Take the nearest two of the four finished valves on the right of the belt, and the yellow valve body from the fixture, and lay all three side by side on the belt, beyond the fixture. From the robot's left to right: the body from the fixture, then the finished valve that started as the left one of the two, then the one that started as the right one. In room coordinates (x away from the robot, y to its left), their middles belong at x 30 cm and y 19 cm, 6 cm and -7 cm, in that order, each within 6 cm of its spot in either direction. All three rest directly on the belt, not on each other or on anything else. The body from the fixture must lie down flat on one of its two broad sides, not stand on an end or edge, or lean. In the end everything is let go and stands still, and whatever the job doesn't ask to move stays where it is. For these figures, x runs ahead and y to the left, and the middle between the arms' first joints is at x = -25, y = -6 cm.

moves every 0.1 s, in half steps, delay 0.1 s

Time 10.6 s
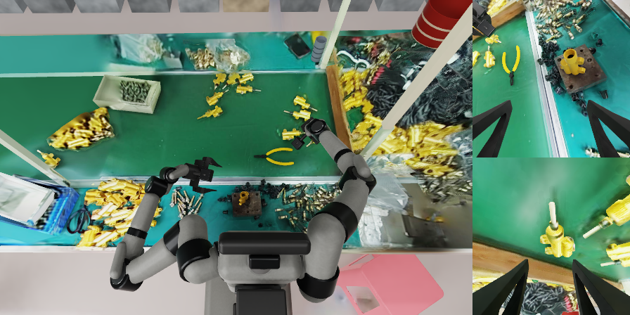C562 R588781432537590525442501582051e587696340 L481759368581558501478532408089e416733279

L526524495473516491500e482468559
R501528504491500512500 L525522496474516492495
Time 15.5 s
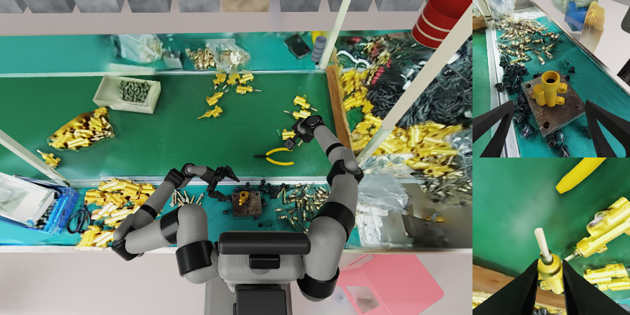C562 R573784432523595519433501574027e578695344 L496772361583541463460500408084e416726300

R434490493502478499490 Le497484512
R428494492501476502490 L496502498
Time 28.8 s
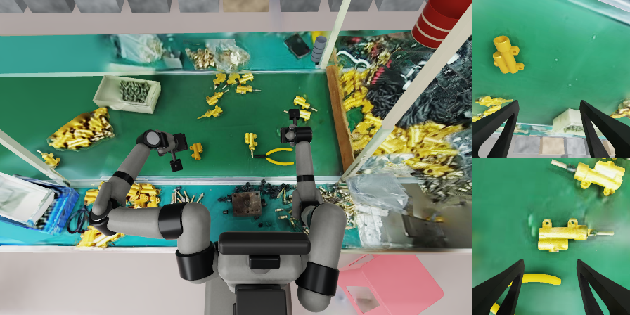C562 R557781433497585553600501506062e561741330 L431766407489592536404500471072e411694311

R505540516498496501500
R501526514
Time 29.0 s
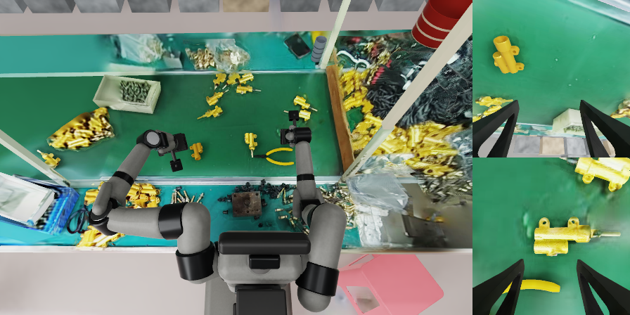C562 R557786434496586551600501506062e562740331 L431766407489592536404500471072e411694311

R501520514
R499520511
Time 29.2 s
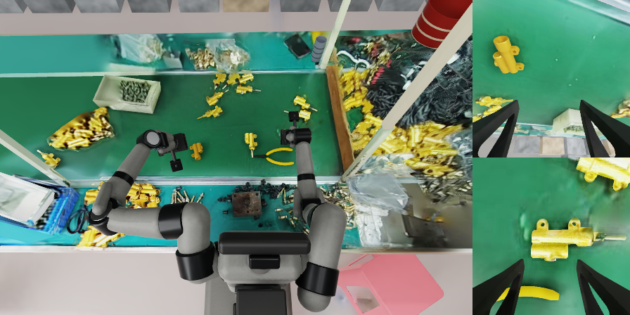C562 R558789436496586552600501506062e562739332 L431766407489592536404500471072e411694311

R496516508
R495510509
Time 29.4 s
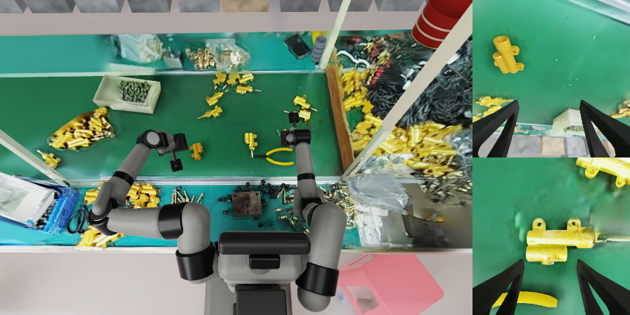C562 R559792436496586551600501506062e562739332 L431766407489592536404500471072e411694311

R495502506
R492502506
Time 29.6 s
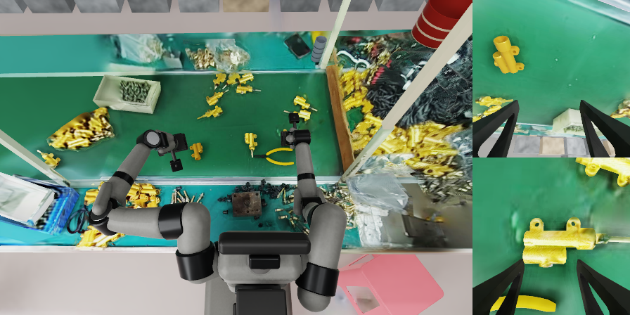C562 R559793436497586551600500506062e562739333 L431766407489592536404500471072e411694311

R493502508
R492506506
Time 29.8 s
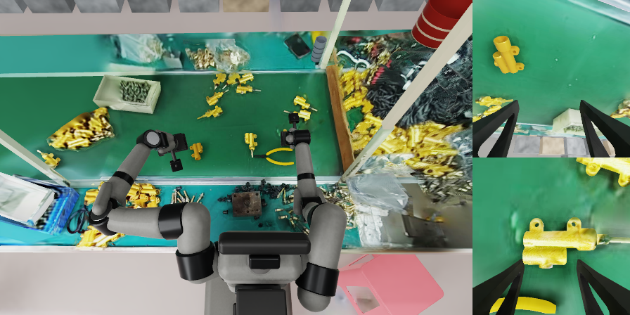C562 R559794437496586551600500506062e562738333 L431766407489592536404500471072e411694311

R492506506
R492504506
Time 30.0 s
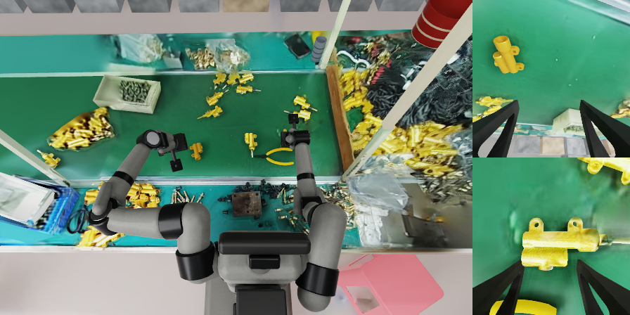C562 R559795437496586551600500507062e562738333 L431766407489592536404500471072e411694311

R492500506
R494496505
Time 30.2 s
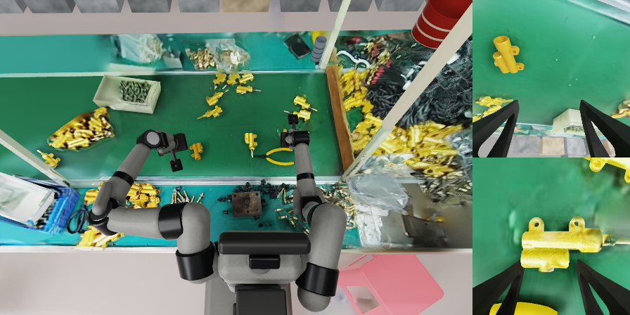C562 R559796437496586551600500507062e562738333 L431766407489592536404500471072e411694311

R495494506
R494494505
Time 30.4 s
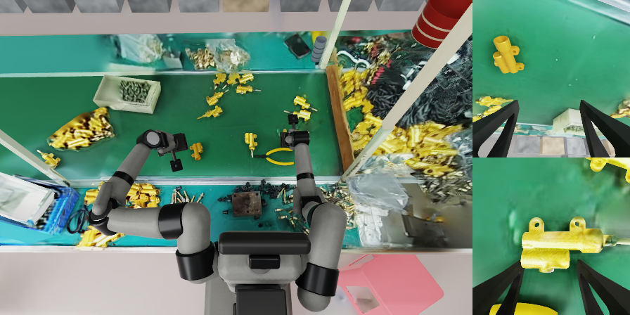C562 R559796437496586551600500507062e562738333 L431766407489592536404500471072e411694311

R494494505
R495496504
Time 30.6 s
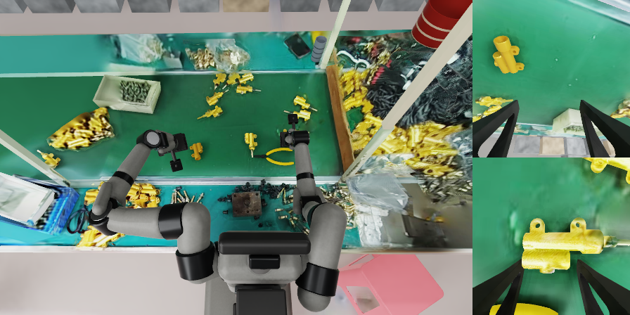C562 R558796437496586551600500507062e561738333 L431766407489592536404500471072e411694311

R498496504
hold
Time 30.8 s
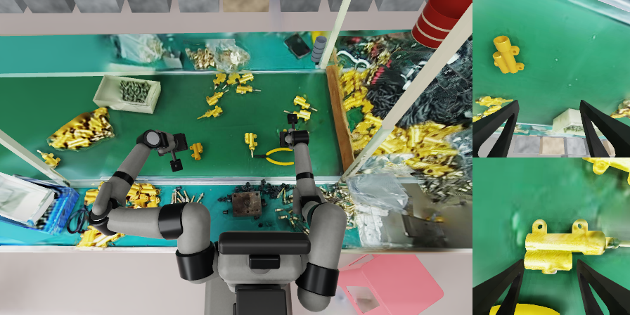C562 R558795438496586552600501507062e561738333 L431766407489592536404500471072e411694311

hold
hold
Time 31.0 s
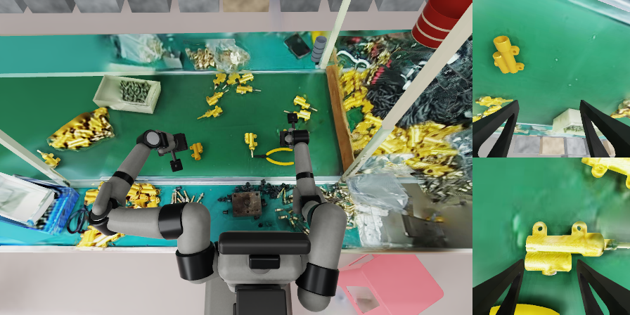C562 R558795438496585552600501507062e561738334 L431766407489592536404500471072e411694311

hold
hold
R500502497499500498460
